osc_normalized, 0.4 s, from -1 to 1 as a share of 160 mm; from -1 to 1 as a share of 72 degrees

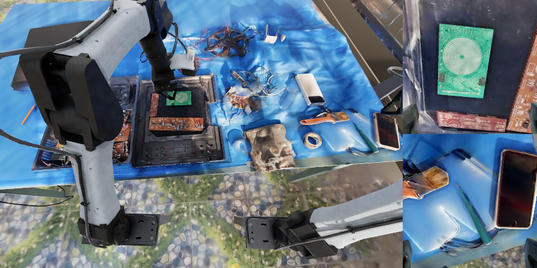R 309 -558 146, 28 -5 -96, -23 -97 -1, 94. L 437 114 98, 1 -13 -99, -98 -18 1, 91. Camera 53 -1 547, 42 1 -91, 2 -100 -1

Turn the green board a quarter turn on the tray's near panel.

[0.044, -0.349, -0.352, 0.004, 0.032, -0.037, -0.91, 0.017, -0.021, -0.248, -0.015, 0.009, -0.016, -0.82]
